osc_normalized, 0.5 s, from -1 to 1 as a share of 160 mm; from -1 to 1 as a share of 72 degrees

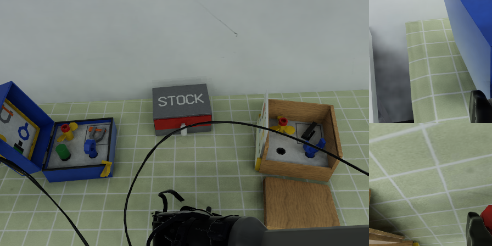R 256 25 53, 48 -16 -87, 31 95 0, 22. L 361 431 119, 86 -12 -50, -14 -99 0, 15. Camera 24 42 581, 67 2 -74, -1 -100 -4

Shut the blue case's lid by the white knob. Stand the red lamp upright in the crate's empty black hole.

[0.065, 0.053, 0.004, 0.031, -0.007, -0.028, 0.66, 0.001, -0.029, 0.025, -0.002, 0.000, -0.001, 0.79]
